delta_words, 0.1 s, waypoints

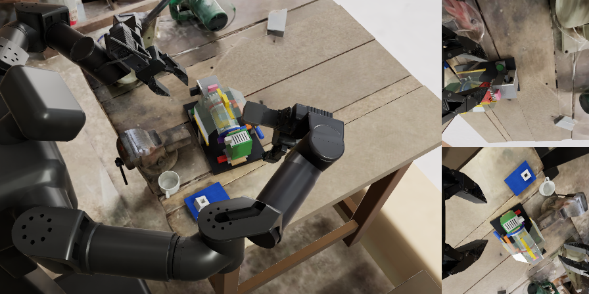R 128 1004 677, -23 89 40, 22 -35 91, 79. L -125 1040 890, 49 87 12, 84 -50 21, 59. Camera 1211, 0 84 55, 100 0 0

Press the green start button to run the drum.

done
